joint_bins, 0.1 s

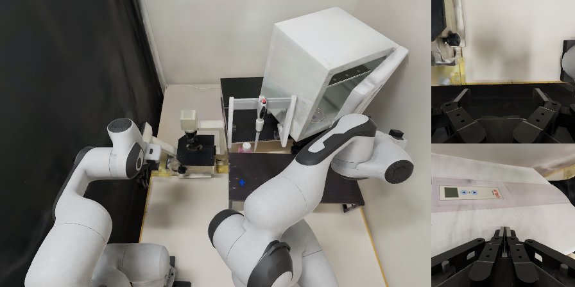R joints -74 -52 32 -152 85 133 -33, 420 -521 476, 84 -18 -51, -50 11 -86, 1. L joints -1 -41 0 -154 0 112 46, 320 275 314, -3 1 -100, -100 3 3, 85. Camera -105 -15 1177, 55 1 -83, -2 -100 -3

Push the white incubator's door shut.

130 130 129 130 129 126 126 1 128 128 128 128 128 128 128 255
